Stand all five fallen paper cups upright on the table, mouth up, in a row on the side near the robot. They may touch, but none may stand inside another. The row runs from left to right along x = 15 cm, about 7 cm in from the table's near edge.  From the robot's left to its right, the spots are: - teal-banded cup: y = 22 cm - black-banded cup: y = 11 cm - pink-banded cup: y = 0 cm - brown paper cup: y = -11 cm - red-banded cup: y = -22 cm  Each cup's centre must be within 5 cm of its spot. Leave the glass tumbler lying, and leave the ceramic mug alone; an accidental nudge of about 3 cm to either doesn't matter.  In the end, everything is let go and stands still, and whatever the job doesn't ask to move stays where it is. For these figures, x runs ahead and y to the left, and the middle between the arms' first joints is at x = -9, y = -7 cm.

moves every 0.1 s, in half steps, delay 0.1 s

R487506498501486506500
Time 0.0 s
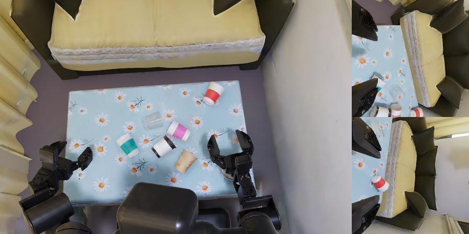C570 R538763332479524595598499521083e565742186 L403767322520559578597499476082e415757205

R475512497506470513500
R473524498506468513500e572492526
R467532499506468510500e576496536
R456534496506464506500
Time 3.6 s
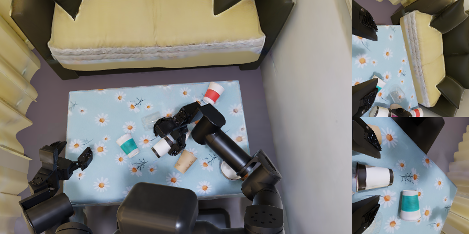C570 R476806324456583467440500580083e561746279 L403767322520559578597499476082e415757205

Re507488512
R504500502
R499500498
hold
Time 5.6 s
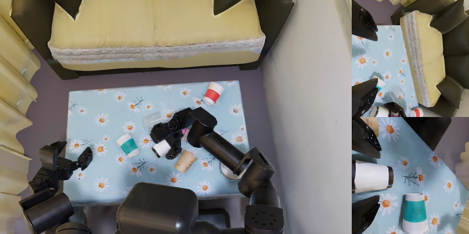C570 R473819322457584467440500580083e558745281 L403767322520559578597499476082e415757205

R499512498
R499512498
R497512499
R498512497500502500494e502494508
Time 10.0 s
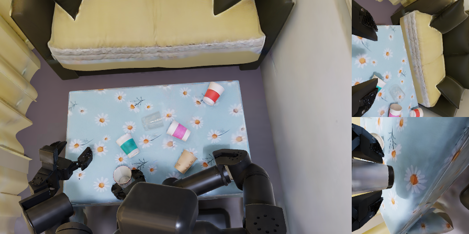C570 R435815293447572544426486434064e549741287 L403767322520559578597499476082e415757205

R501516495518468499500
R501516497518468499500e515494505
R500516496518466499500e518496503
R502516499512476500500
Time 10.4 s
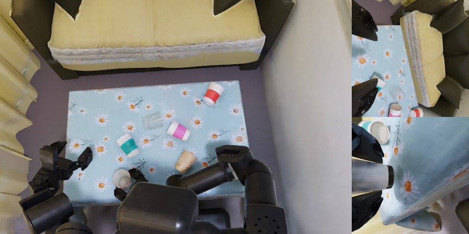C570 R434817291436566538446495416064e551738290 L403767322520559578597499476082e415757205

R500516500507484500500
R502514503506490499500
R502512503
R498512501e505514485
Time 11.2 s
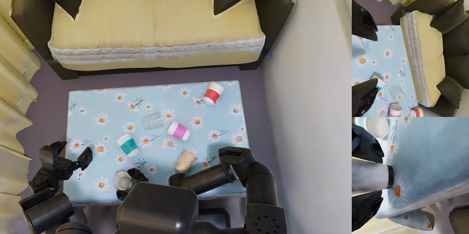C570 R434821291431564535455500410063e552740288 L403767322520559578597499476082e415757205

R504504502
R504504502
R503504501
R503504501
R503504501
R504502500500500500519 L503502501
R506498499500500500519 L504504500
R506494499500500500516 L507506500
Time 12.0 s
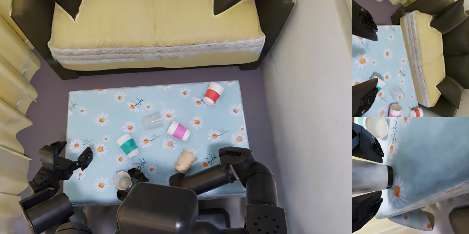C570 R434822291432564535455500411070e552740288 L403767322520559578597499476082e416757204

R502488496500500500508 L507508500
R506486494 L512510500506508494500
R508482493e519502493 L514514501513514487500e516490465
R520466490501496502500e537494499 L521532499513510483500e523488458
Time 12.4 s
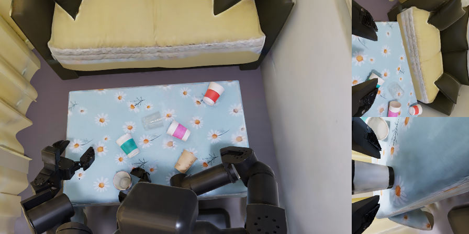C570 R436820290432565535455501411083e554739288 L406768323525555580596498471082e419757203

R529448487499494503500 L529544498512508481500
R534436491500488500500 L542548500508508479500
R536432494500482500500 L543548502505506478500e513492478
R521454496501486502500 L529528501502502485500e487488478
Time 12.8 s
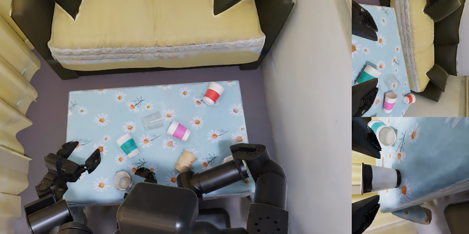C570 R443811288430565530461500408083e563735290 L412775323537543582593488465082e424756197

R524458502503486501500 L528532500498500485500
R533448501502480499500 L538538505500500481500
R540444516502478499500 L546546507495498477500e505500497
R536448513502476499500 L547544509493496476500e495498499
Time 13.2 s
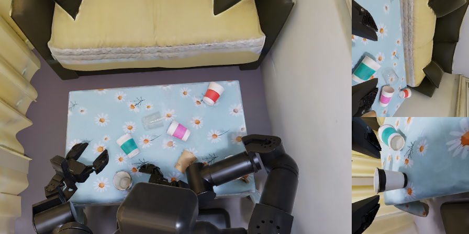C570 R449802289427565521472501404083e572724294 L419783324542538582591476465082e426755195

R541458517502478496500 L548544506485494479500
R543460521503478498500 L548548506480490479500
R545466524502478499500e550450493 L548540513477488481500e508510521
R548472525502478499500 L548540513472486484500e499512526
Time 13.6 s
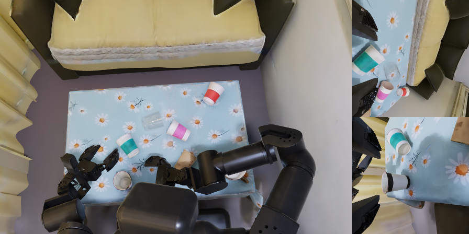C570 R458795292426567509489501401083e581712296 L428792326542542580588459476082e428756197

R547476528503478498500 L543534509470488490500
R547480528503478498500 L539526511469488491500
R550488528502478499500 L528514511468488494500
R554494531502480499500 L519502512470488497500
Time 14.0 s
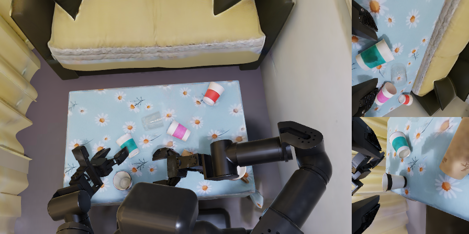C570 R470791297427568495509502400083e590703293 L436802327537560571586449499082e430759206

R554502531501480497500 L508498509474488499500
R552504527501478497500 L505500509477490500500
R552510527503478498500 L502502508479492501500
R553514526503480498500 L504500507480494502500
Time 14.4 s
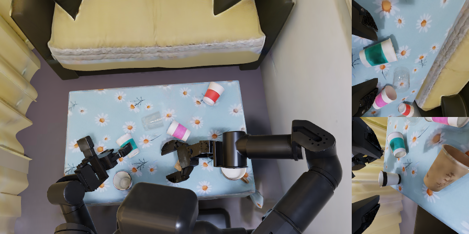C570 R479791301429569484523502403083e594700291 L437803327532572562586450514082e429762216

R554520523501480497500 L503502505480494502500
R551522523501478497500 L506502506482494501500
R547526520502478499500e497516499 L506502506480494502500e489500539
R540528516502478499500e494520501 L512502504479494504500e492500540
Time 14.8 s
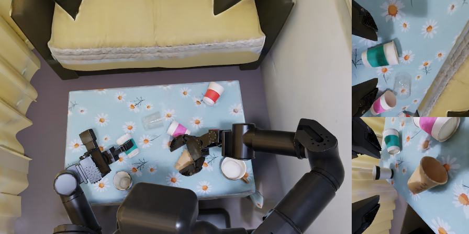C570 R491796305435570472541502409083e594700290 L438804327525583550586457528082e428763226

R522516510502488499500 L509500506488496503500
R509506506502488499500 L510502505485496502500
R507506500500480500500 L508506502475492506500e473496533
R510510505502476499500 L518502506473494505500e454492535
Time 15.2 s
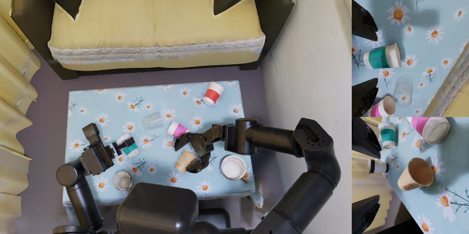C570 R495799306439571466550502414083e593702291 L438805327520589541586464536082e425762232

R511512507501476497500 L510506501470494509500
R510512505501476497500 L511506503473494509500
R510512505502476499500 L504510495474498511500
R505506504502488499500 L504508495485500507500
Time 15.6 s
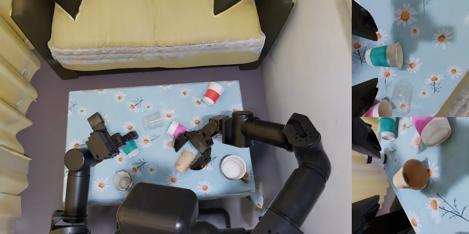C570 R498802306447572455565501424083e587704295 L440806328515596523584476548082e406757239

R503506505502490499500 L502504499485498509500e433454548
R505506501502484499500 L506506499479496508500e429440564
R505508501500484500500 L498504501481498511500
R503508501500486500500 L501504502482498509500
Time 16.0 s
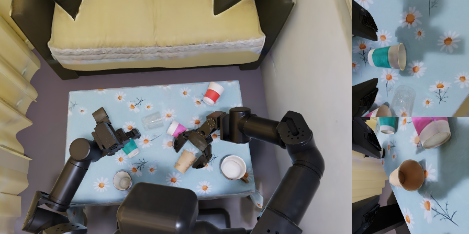C570 R500803306453573451572500431083e583706297 L441807327509599510584487553082e392747249

R503510501502486499500 L501504502482498509500
R500508500502486499500 L498502504482496509500
R500506500500488500500 L499502503485496507500
L498500504494500506500e492474529
